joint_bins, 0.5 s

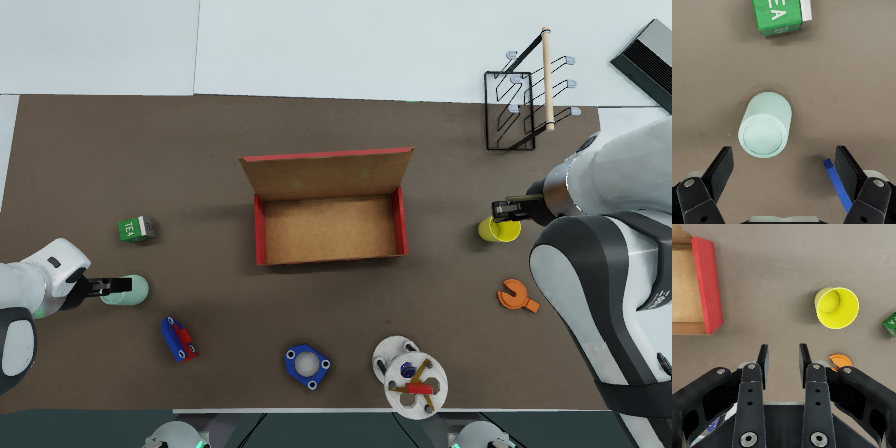R joints 18 1 -11 -101 1 103 4, 567 -320 276, 0 0 -100, 8 -100 0, 30. L joints -6 -18 11 -143 3 125 1, 426 477 137, -1 -1 -100, 10 -100 1, 88. Camera 458 11 882, 15 -2 -99, 1 -100 2

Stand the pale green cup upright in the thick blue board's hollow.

128 128 128 128 128 128 128 88 131 131 131 122 129 137 133 255
